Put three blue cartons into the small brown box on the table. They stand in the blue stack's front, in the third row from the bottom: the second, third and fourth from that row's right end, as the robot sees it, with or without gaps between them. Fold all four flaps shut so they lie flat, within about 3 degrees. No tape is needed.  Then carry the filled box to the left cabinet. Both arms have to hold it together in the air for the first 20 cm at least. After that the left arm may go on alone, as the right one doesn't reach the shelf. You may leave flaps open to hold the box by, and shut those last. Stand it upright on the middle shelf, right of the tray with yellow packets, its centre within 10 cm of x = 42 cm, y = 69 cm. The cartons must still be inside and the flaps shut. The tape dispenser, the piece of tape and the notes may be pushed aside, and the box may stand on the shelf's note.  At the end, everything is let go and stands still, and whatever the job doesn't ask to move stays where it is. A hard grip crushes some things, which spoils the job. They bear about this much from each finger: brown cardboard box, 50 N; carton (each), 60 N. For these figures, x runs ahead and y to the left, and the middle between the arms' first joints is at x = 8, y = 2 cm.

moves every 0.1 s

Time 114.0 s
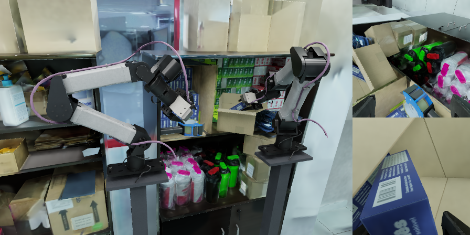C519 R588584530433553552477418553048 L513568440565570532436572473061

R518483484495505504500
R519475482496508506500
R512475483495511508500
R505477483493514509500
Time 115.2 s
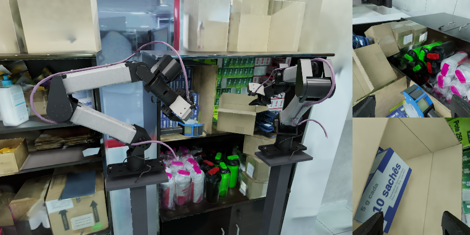C519 R595573522444552564505424565048 L513568440565570532436572473061

hold
hold
hold
hold
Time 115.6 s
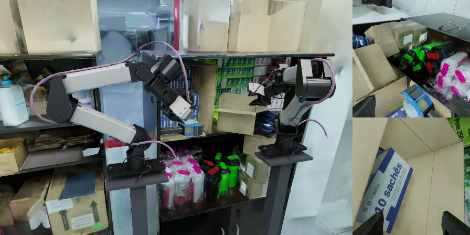C519 R595574522444552564507425566048 L513568440565570532436572473061

hold
R500498501
R500498501
R511500497500507503495
R523502493498515506495
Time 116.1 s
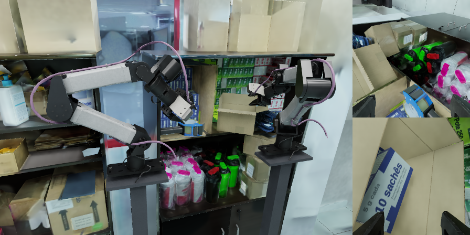C519 R596574521446551566509425565045 L513568440565570532436572473061

R532504489497521509493
R534505486495523512493
R532508484494522514493
R532511483494521515493
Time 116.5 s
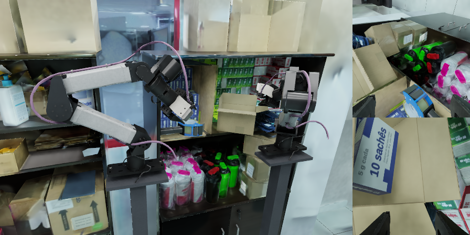C519 R610575518463547580532426559036 L513568440565570532436572473061

R532514483497518514493
R531516483500514511493
R528517484503510509493
R512524494504503506493
